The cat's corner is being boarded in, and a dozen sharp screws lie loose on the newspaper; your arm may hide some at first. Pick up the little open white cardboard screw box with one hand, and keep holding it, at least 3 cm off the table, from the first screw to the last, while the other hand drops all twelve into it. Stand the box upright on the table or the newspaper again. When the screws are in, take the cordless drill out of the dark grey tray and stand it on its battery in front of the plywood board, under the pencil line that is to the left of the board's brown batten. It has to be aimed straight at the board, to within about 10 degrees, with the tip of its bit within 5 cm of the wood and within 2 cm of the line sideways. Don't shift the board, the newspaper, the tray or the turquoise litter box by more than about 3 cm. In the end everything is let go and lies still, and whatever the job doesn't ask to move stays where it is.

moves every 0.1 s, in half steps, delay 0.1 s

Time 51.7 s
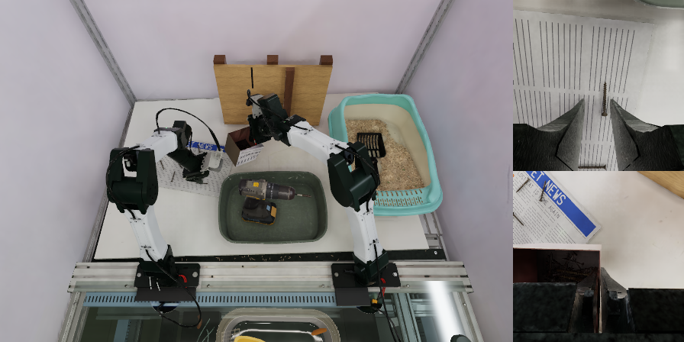C559 R485713412442562553578525557003 L437735379549587501491506401029

L482502491498502505500
L485502492497502504500
L490500489
L496498491
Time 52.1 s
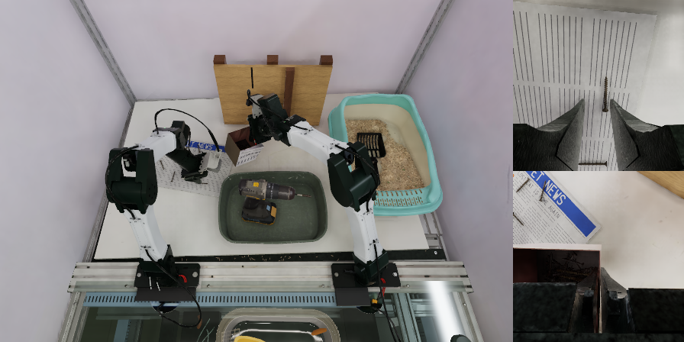C559 R485713412442562553578525557003 L435736379548588501490507401029

L498498492
L501498493
hold
hold
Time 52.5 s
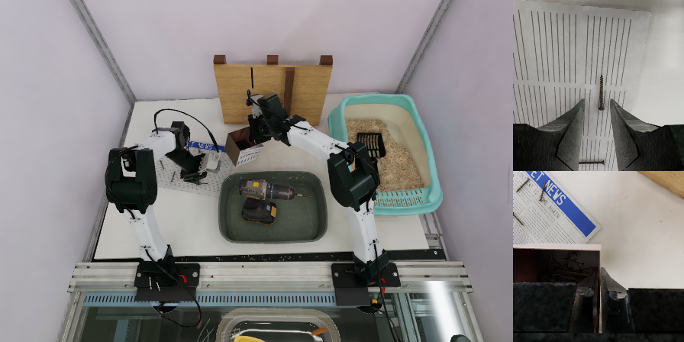C559 R485713412442562553578525557003 L434736378547588499489505401029

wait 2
L501506497
L504512494
L503518496
L503516505
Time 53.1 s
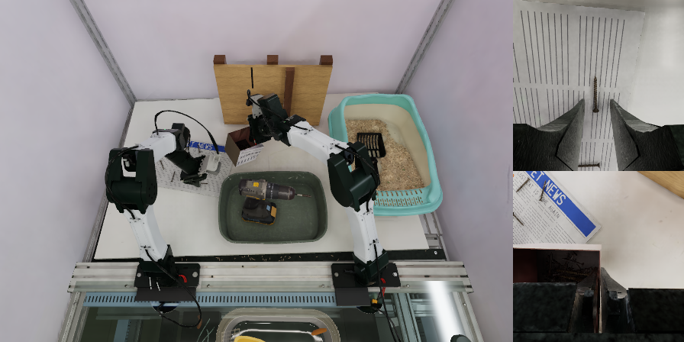C559 R485713412442562553578525557003 L434737376547588497489503401029

L504516513
L504522513
L504526513504500500472
L503530512504500500472
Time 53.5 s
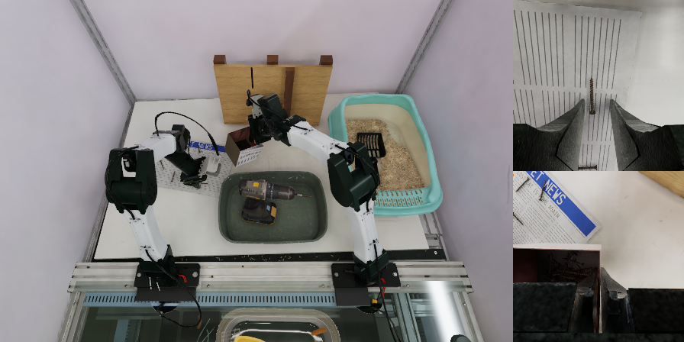C559 R486713412442562553578525557003 L434738376547588499489505401018

L503528505501500502483
L502526504
L505482506497490493500
L511438508493482486500
L525396519491474478497
